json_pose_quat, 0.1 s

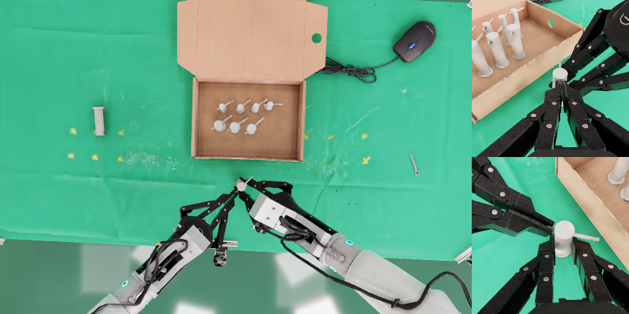R 358 -4 28, 36 64 -68, 87 -49 0, 19. L 342 14 62, 62 -64 -44, -72 -70 0, 3. Camera 455 -1 871, -4 1 -100, 1 -100 -1
{"right": {"position": [0.358, -0.004, 0.028], "rotation": [0.201, -0.791, -0.462, -0.347], "gripper": 0.019}, "left": {"position": [0.342, 0.014, 0.062], "rotation": [0.207, 0.782, -0.330, 0.487], "gripper": 0.003}}

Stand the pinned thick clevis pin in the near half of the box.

{"right": {"rotation": [0.202, -0.791, -0.462, -0.346], "gripper": 0.000}, "left": {"rotation": [0.203, 0.783, -0.332, 0.485], "gripper": 0.016}}
